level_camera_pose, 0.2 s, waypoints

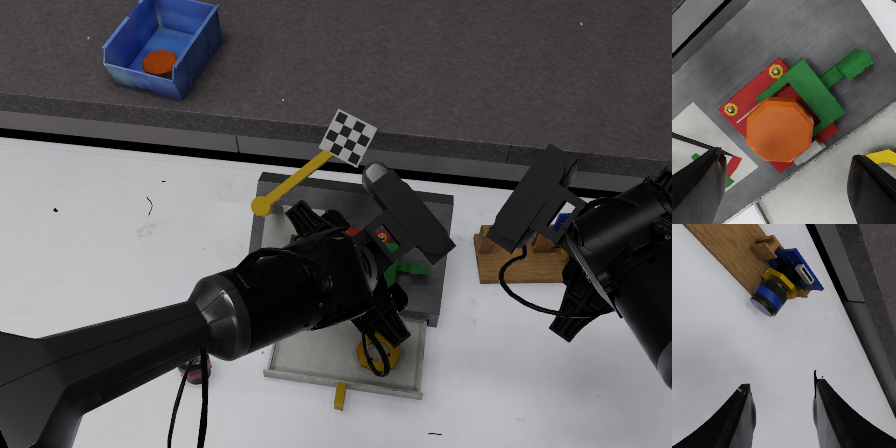R 248 555 360, 31 81 50, 55 -58 60, 29. L 22 632 395, 14 81 57, 63 37 -68, 63. Camera 758, 0 81 58, 100 0 0
R562639340531581550555442560029 L505658349514581557563537432063

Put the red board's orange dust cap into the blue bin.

R562641341531581550555442560030 L504658350510582557563539433064
